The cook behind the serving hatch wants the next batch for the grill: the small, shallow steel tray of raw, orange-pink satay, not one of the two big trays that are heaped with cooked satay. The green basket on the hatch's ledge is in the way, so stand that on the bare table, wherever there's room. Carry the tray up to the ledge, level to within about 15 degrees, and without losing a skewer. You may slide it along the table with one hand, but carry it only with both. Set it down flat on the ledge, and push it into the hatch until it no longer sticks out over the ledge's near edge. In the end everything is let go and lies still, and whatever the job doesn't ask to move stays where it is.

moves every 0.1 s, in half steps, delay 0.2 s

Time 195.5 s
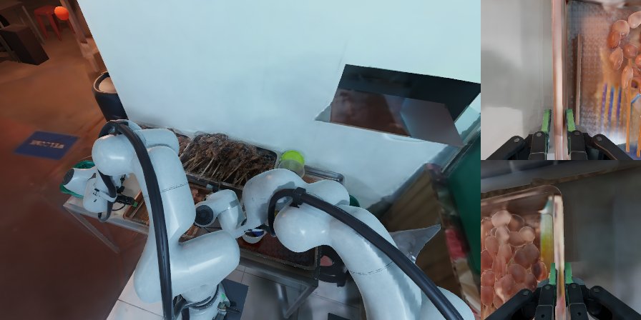C549 R458757396489584554592530473012e544630322 L370758403532592522592474472022e432617362

R501498497
R501498497
R501498497
R501498497 L502498499500500500477
R502498499 L502498499500500500477
R504498499 L502498499500500500480
R504498499 L497498499500500500486
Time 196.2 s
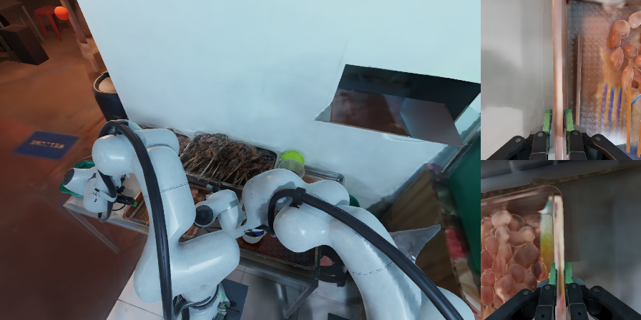C549 R458757396489584554592530473012e544630322 L370758403533592522592474472013e432617362

R504498499 L497498499500500500486
R504498499 L497498499500500500486
R504498499
R504498499
R504498499
R504498499
R504498499
R504498499
R505482496 L500484494
R505468496 L500468489
R507454489500494500490 L500454472500494500490
R508440486502492499490 L500440455500492500490
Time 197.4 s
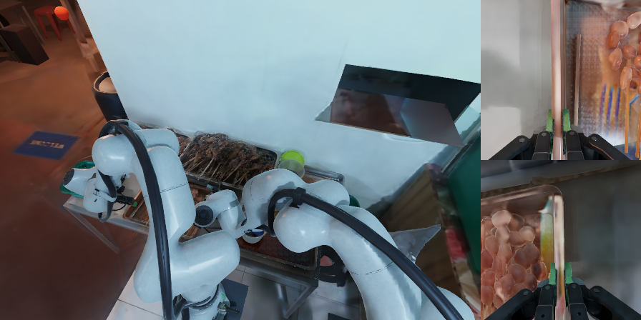C549 R458757394488584553592530473012e545628321 L370758402533592522592474472013e432616361

R508430488502488499490 L501430446501488502490
R510424492504488499490 L502424444503488501490
R510434503504490499490 L503436463503490501490
R511448511506492498490 L505450479503494503490
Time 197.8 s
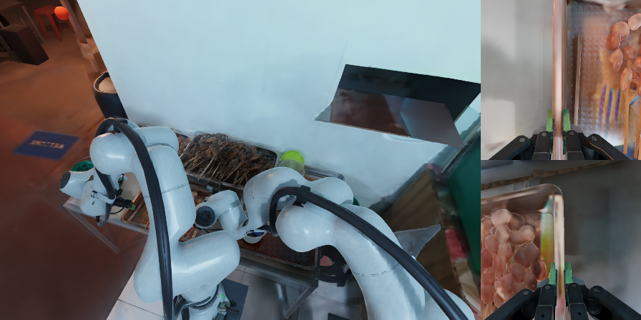C549 R458753390486585551592530476012e545625320 L370754396532592523593473476013e433613360

R509462518506494500490 L504462494
R506470521504496500490 L501470502
R504474522504496500490 L498474505
R500472523506496500490 L496474508
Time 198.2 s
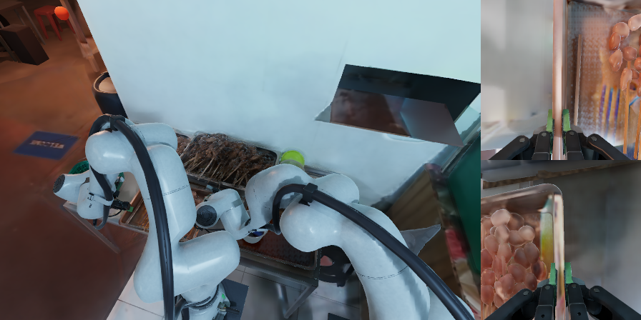C549 R459750389485585551593530477012e546621319 L371751392532592524594473478013e434609357

R500474523506496500490 L496474506
R498478518 L494480502
R498486511 L493490498
R498494505 L493500494
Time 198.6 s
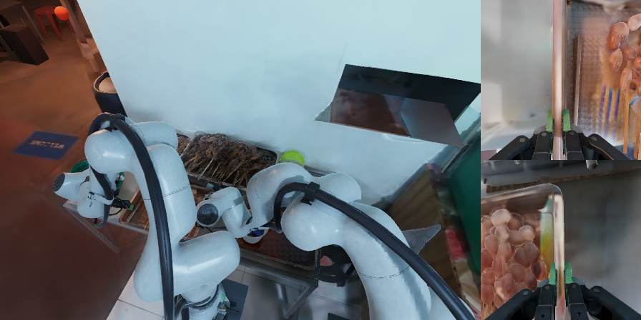C549 R460747391484584552593530479012e547620319 L372748394531591526594474478013e435607356

L495508491
L495510493
L496510495
L497508497
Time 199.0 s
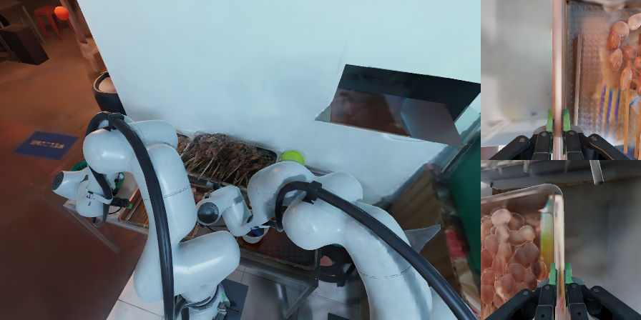C549 R459746391484583553593531480012e548619319 L371747393530592526594475479013e435605355

L497508499
L497508499
R500492489499498498490 L496498472497496499490
R500482477499492498490 L496488444497492499490
R499472464500488500490 L498476420500488500490
R503462456500486500490 L502464408502484499490
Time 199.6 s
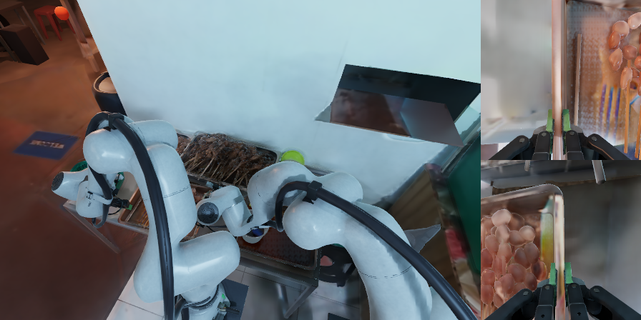C549 R459746391484584552594530482012e548618319 L371747391530592525595474480013e435605354

R505456456501486502490 L505454406504484500490
R506432453499484503490 L507428404506484500490
R506414449499484503490 L510408400507484502490
R509380460499488503490 L511374426507488502490
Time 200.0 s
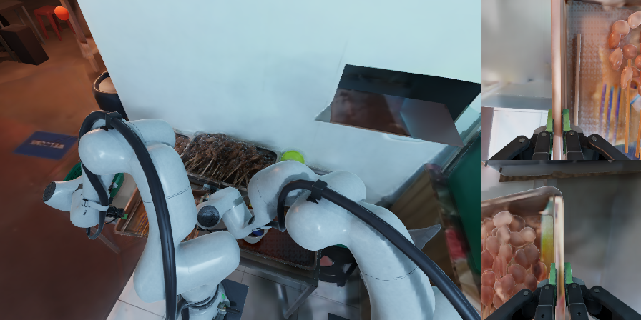C549 R458743384480584551595529489012e549614317 L370744376528593524596474489013e436600350

R513354472499494503490 L513348455509492501490
R517336483 L514330486509496501490
R522328492 L517322506511498500490
R533328498 L527324515510498498490
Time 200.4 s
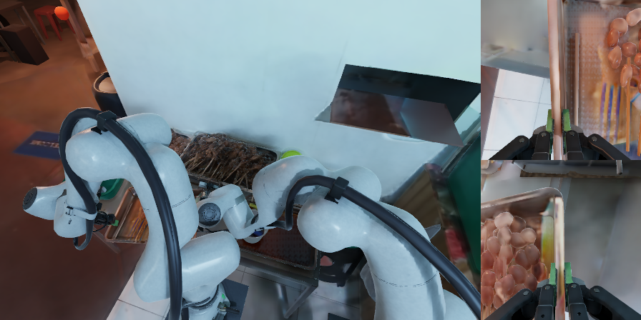C549 R456727379476584550595530496012e554604312 L369728365526593524597475494014e440589338

R540330500 L537326518510498498490
R569350513 L563344532509500496490
R595366524500506500490 L590360545511500496490
R609400534500508500490 L604392555511500496490
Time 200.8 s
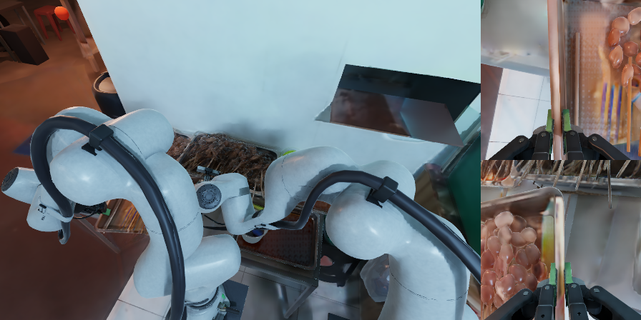C549 R460701381476583549595530496012e564591304 L372703367525594524597476493014e448577317

R611426535498508501490 L606418556511500496490
R606448533499506503490 L601434554510500498490
R579466522497506503490 L572452539508498499490
R572470522498506505490 L568454539508498499490
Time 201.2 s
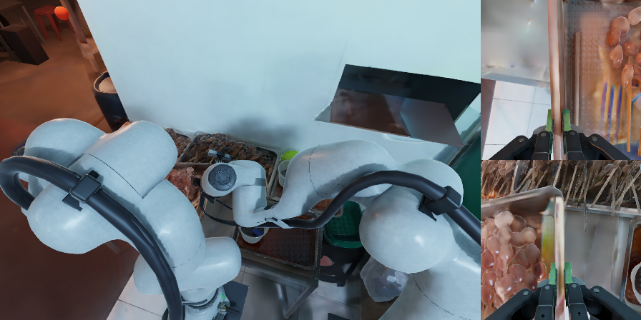C549 R473691386478583551596528494012e571584298 L385694374527593525596474491014e453574302

R571466525498504505490 L566452539506498500490
R578460531498504505490 L573448545506498500490
R564462527498504505490 L560452540506498500490
R568460528500504506490 L563450543507498502490
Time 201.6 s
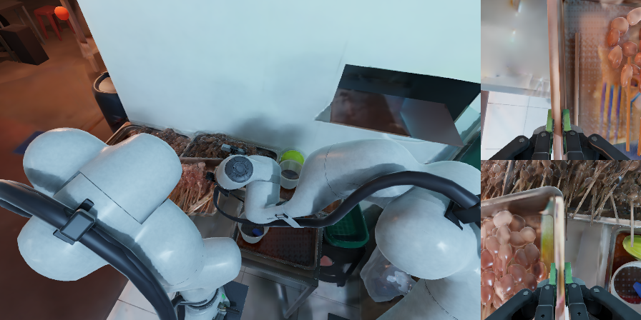C549 R485688390480584550596528492012e576581294 L397691380528593525596474489014e456573293

R570458527500504506490 L565448542507498502490
R578456531500504506490 L573446547507498502490
R564460527500504506490 L558452540506496500490
R566458527502504506490 L562450539506496500490
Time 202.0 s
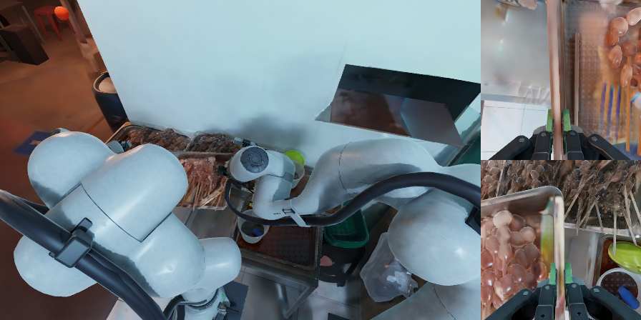C549 R494685394480584550596528491012e579579291 L406688384528593524596474488014e458573289

R567458526502504506490 L563450538506496500490
R577454529502504506490 L573448541506496500490
R563458526502504506490 L558452536506496500490
R569456523504504505490 L564452534506496500490
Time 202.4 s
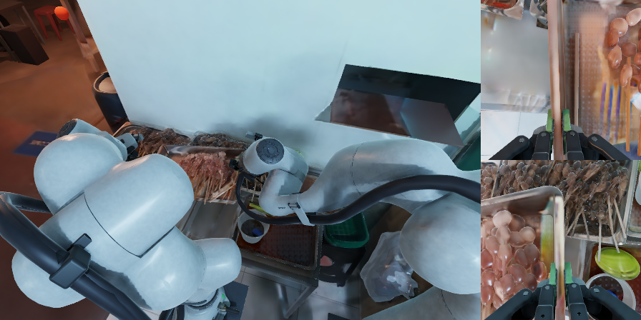C549 R504682397481585550595528490012e582577287 L416684389528593524596474487014e459574285

R572454522504504505490 L568450532506496500490
R582452525504504505490 L577448535506496500490
R566456522504502505490 L562452530506496500490
R570452521504502505490 L566452527506496500490
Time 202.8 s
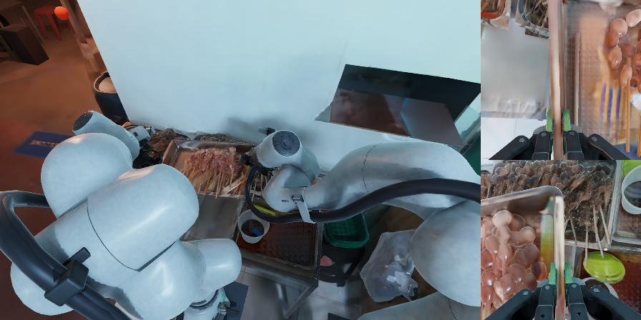C549 R514679400481585549595528488012e584575283 L427681394529593524596474486014e461574282

R575452519506502504490 L571450525506496500490
R586448519506504504490 L582448525504498499490
R571454518506504504490 L568454522
R576452514505504502490 L572454520
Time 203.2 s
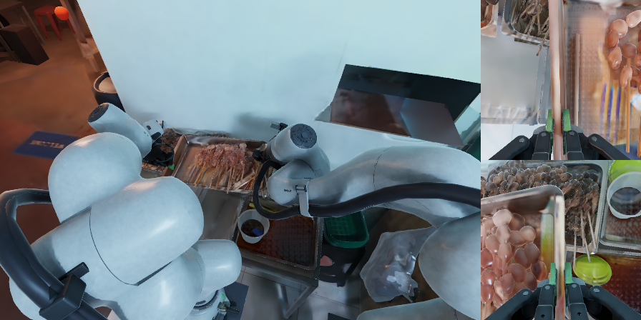C549 R525675402481585549595529487012e585574278 L437677397528593524596475484014e462575279

R580450513505504502490 L577454516
R590446513505504502490 L587452515503496497490
R574452511 L571456512505496496490
R577450507 L576456508505498496490
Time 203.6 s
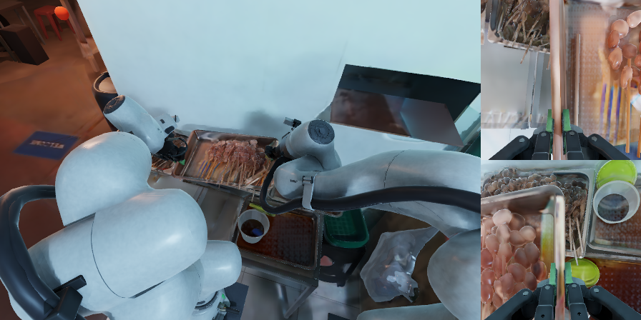C549 R537672403482585550595529486012e586573273 L449672400528593524596476483014e463575276

R581450504 L577456505505498496490
R591448504503504503490 L587454504
R574452504 L572458503502498495490
R577450501503504503490 L573458500502498495490
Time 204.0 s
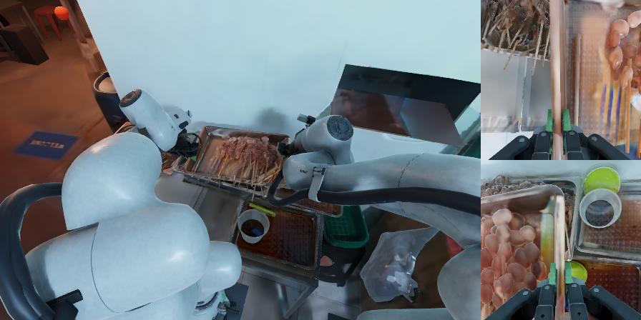C549 R547669403483585550595528485012e587572268 L459669401528593524595476482014e464576273

R578450498504504505490 L576458497502496495490
R588448497504504505490 L586456496
R572452499504502505490 L568460494500496496490
R575450495504502505490 L571458490
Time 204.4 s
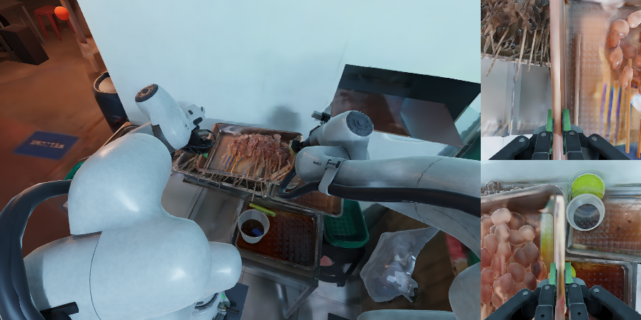C549 R558665402484585550595528483012e588572263 L470666402528593525595477480014e464577271

R576450493506502504490 L572458488
R588448489506502504490 L584456486500498494490
R572454492506502504490 L567462486498498494490
R575454489504502505490 L570462482498498494490
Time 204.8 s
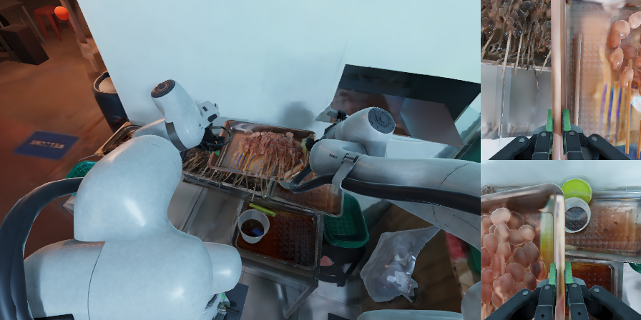C549 R569662400485585550594528482013e590572258 L481662402528593525595477479014e464578269

R577452488504502505490 L573460479498498494490
R587450487506502504490 L583456477498496494490
R574452492507502506490 L570460480498496494490
R577452490507504506490 L573458479496496495490
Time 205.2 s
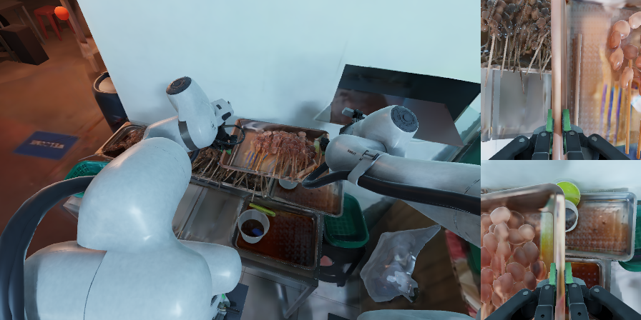C549 R580659397485586550594527481013e591572253 L492659400528592525595477478014e464579266

R581450489506504504490 L576458480496498495490
R589446488506504504490 L586456478496498495490
R576450493506504504490 L572460482496498495490
R578450492508504504490 L574458481496498495490
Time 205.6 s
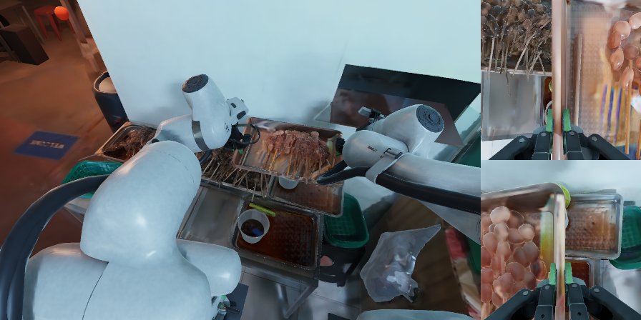C549 R593655393485586549594528479013e593573248 L505656397529592526594477476014e464579265

R582448491508502504490 L577458478493498494490
R592446489508502504490 L587456476493496494490
R577452495506502504490 L573462479493496494490
R581450495507504502490 L575462478493498494490
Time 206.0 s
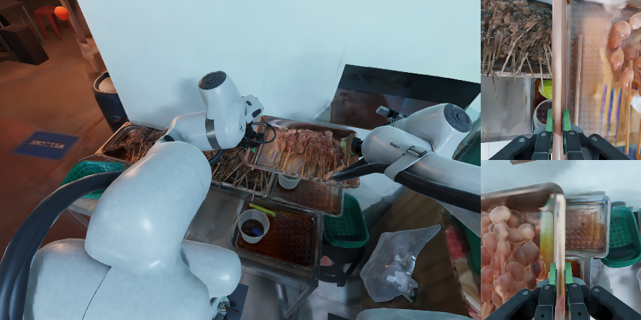C549 R602652390485585550593528479013e594574244 L514653396529592526594477475014e464580264

R584448496507504502490 L578462479492498495490
R594444495507504502490 L588460478492498495490
R582448501506502500490 L577464482492498495490
R588444501 L581464482492498495490
